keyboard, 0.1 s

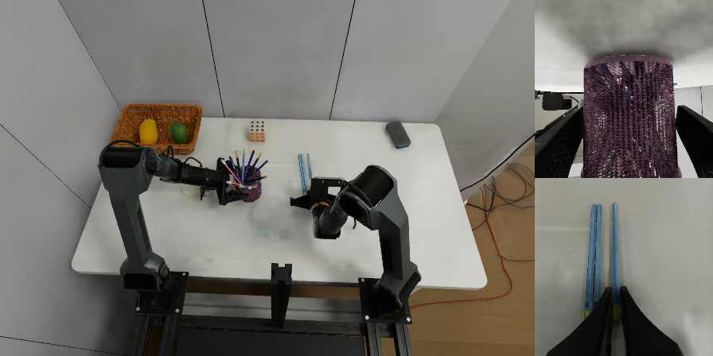R 137 894 516, -3 55 83, 100 -1 4, 6. L -91 863 520, 86 49 11, -13 2 99, 84. Camera 916, -1 85 53, 100 1 0

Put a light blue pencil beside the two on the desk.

R> x4 L> x6
